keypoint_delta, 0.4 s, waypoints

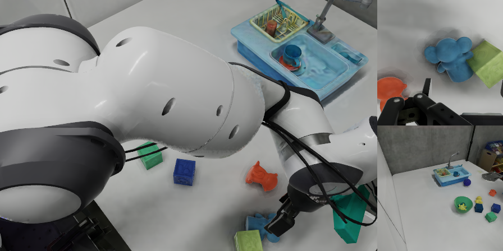R 204 727 219, -28 96 -8, -57 -23 -79, 88. Camera 826, 0 84 55, 100 0 0

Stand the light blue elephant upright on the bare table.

R531540498474495512513501488
